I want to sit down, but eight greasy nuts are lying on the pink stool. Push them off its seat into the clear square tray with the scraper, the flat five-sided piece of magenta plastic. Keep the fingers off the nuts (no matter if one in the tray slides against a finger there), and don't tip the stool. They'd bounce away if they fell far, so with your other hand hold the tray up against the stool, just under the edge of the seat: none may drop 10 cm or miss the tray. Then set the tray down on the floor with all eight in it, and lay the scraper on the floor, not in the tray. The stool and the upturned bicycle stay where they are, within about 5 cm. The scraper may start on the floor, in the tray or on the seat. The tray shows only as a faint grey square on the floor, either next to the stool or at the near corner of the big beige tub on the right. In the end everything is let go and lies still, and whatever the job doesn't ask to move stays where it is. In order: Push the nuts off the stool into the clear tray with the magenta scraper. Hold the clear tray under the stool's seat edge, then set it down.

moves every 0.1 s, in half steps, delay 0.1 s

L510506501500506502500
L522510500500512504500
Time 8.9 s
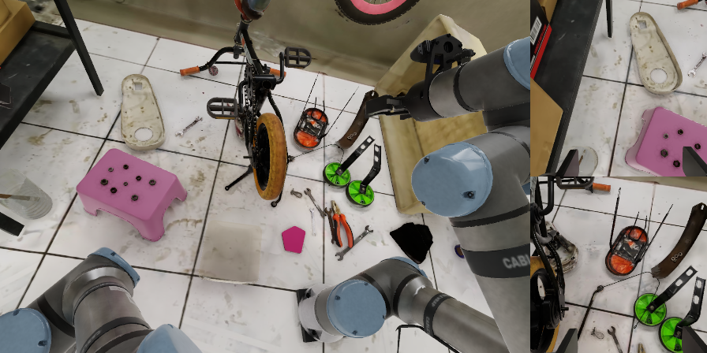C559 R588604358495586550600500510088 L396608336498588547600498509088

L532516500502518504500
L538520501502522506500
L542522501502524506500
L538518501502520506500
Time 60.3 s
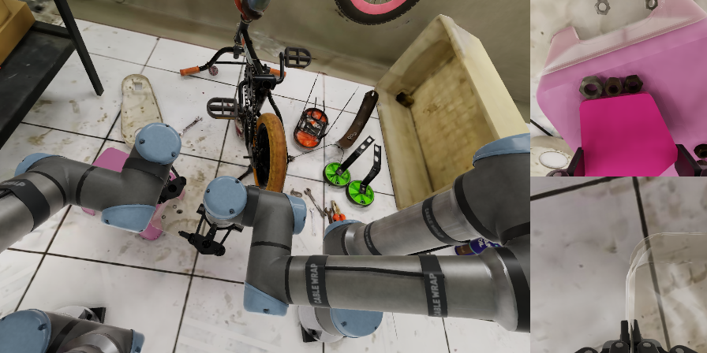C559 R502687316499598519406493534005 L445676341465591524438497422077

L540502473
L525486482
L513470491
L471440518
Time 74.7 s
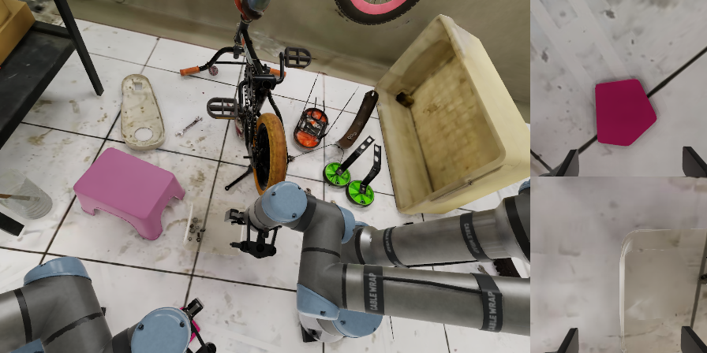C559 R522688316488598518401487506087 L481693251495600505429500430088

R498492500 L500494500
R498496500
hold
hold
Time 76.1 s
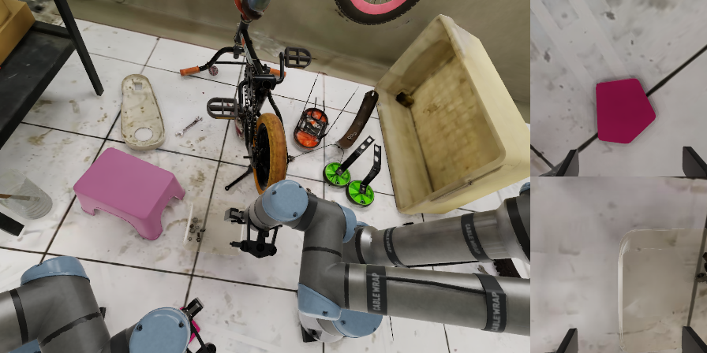C559 R522687316488598518401487506088 L481692251495600505428500430088

hold
hold
hold
hold
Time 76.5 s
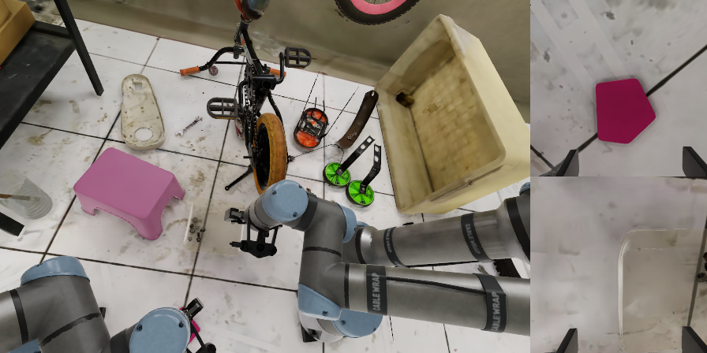C559 R522687316488598518401487506088 L481692251495600505428500430088

done
